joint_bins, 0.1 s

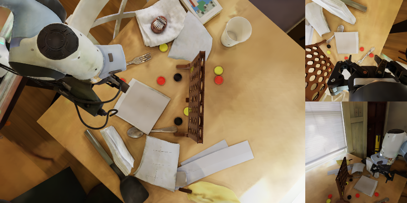R joints 11 -2 4 -147 -8 152 -61, 465 117 161, 14 -2 -99, -98 12 -14, 88. Camera 626 81 921, -2 4 -100, 91 42 0

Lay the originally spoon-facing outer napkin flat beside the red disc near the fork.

128 128 128 128 128 128 128 255
